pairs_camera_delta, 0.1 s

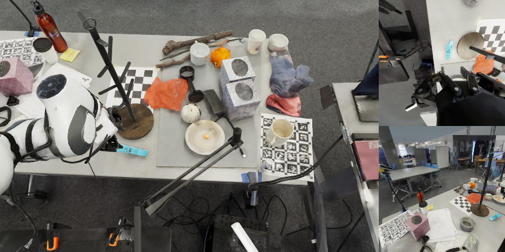R -227 40 862, 19 37 91, 7 -93 36, 55. Camera 997, 0 -45 -89

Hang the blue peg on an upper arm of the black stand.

position x=+3 y=+6 z=+16 rotation rx=+2.3 ry=-6.4 rz=+3.2 grip=-1
